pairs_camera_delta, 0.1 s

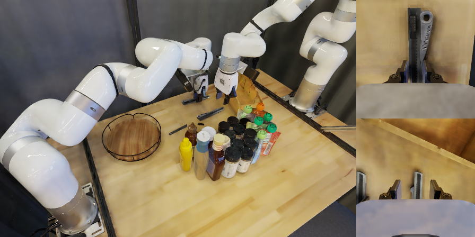R 212 -92 990, 0 72 70, 56 58 -59, 43. L 102 -106 1073, 0 72 69, -39 -64 66, 22. Camera 690, 0 -72 -70

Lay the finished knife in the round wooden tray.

R: rotation rx=+0.0 ry=+0.1 rz=+0.1 grip=+1 | L: position x=-1 y=-12 z=-11 rotation rx=+0.2 ry=+0.1 rz=-0.1 grip=-22
